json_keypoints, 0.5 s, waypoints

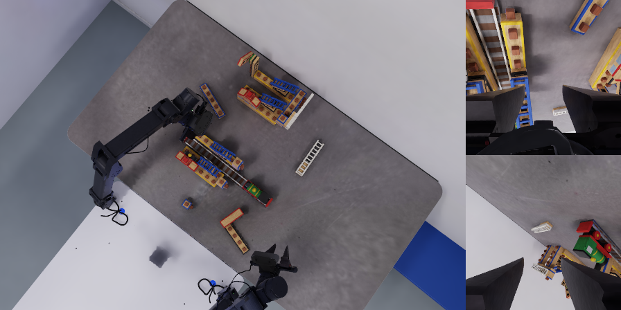R 272 -331 183, 81 12 -57, -47 72 -51, 44. L 455 148 138, 20 -49 -85, 98 5 20, 44. Camera 296 -116 1526, 10 9 -99, 61 -79 -1
{"right": {"points": [174.2, -346.1, 251.5, 286.6, -354.3, 199.4, 256.7, -308.0, 166.8]}, "left": {"points": [430.7, 207.3, 239.5, 486.1, 149.8, 144.3, 423.0, 146.4, 131.5]}}

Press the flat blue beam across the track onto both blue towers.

{"right": {"points": [174.2, -346.0, 251.4, 286.6, -354.1, 199.3, 256.7, -307.9, 166.8]}, "left": {"points": [513.2, 200.8, 183.0, 572.4, 175.4, 76.7, 513.6, 195.8, 58.8]}}
